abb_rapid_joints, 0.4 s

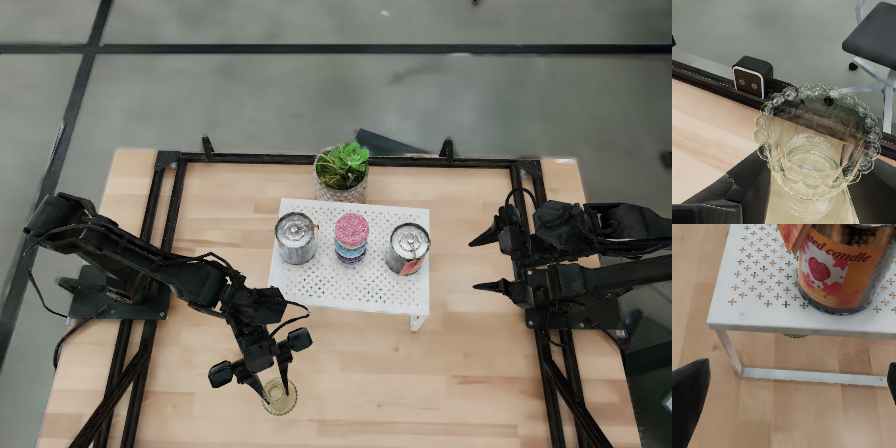R joints 0 39 50 -53 0 1, 2 -238 239, 0 74 -67, 100 -1 -1, 79. L joints -17 86 48 -3 39 29, -222 127 157, -78 -37 -50, -42 91 0, 31. Camera -305 20 1041, 43 1 -90, 2 -100 0
T_ROB_R: MoveAbsJ [0.1,39.2,50.5,-52.9,0.1,1.1], vmax, fine, tool0;
T_ROB_R: g_MoveTo 78.9;
T_ROB_L: MoveAbsJ [-16.6,86.2,47.6,-3.0,38.7,29.4], vmax, fine, tool0;
T_ROB_L: g_MoveTo 30.9;

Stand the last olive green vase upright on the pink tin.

T_ROB_R: g_MoveTo 79.8;
T_ROB_L: MoveAbsJ [-7.0,79.1,60.8,-18.0,29.9,20.8], vmax, fine, tool0;
T_ROB_L: g_MoveTo 1.6;
